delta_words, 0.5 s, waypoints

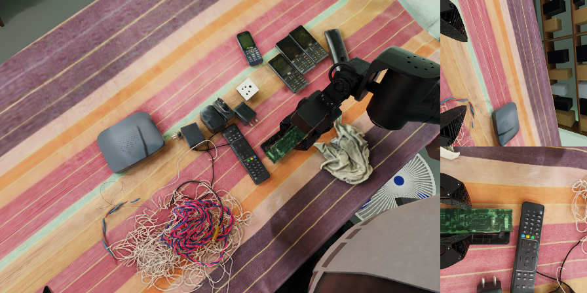R 187 748 210, -28 93 -24, -66 0 75, 39. L -347 551 -121, -27 60 75, 94 1 33, 92. Camera 771, 0 97 25, 100 0 0

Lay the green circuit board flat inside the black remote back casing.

R right 1 up 7 tipaway 0 close 11
